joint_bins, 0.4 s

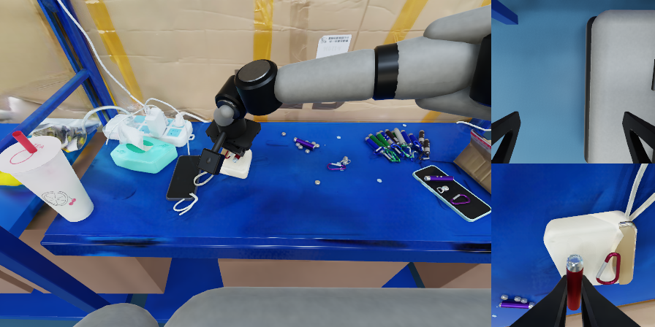R joints -78 12 -80 -93 -26 15 -78, 492 82 67, 25 -13 -96, 47 88 0, 11. L joints 58 60 -6 -107 40 11 13, 73 287 -375, 28 -1 -96, 0 -100 1, 89. Torso joints 512. Base. Camera 65 59 459, 70 2 -71, 1 -100 -1

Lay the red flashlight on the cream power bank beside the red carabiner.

134 125 123 131 124 131 132 21 128 128 128 128 128 128 128 252 128 128 128 128
